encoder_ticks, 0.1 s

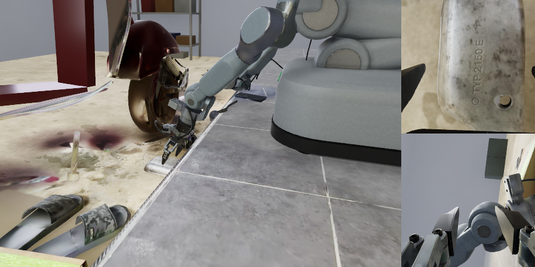R joints -57 69 -9 45 70 -25 -77, 339 -7 334, 32 93 17, 17 12 -98, 41. L joints 52 -79 8 -46 -34 26 -20, 420 172 45, 39 7 -92, -12 -99 -12, 101. Camera 1 1078 578, 28 -88 -39, -95 -31 1
1398,2829,1951,2562,2839,1762,1175,41,2639,1145,2141,1521,1658,2341,1819,101

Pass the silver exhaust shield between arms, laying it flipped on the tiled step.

1398,2829,1950,2562,2839,1762,1175,41,2627,1132,2147,1562,1662,2322,1831,101
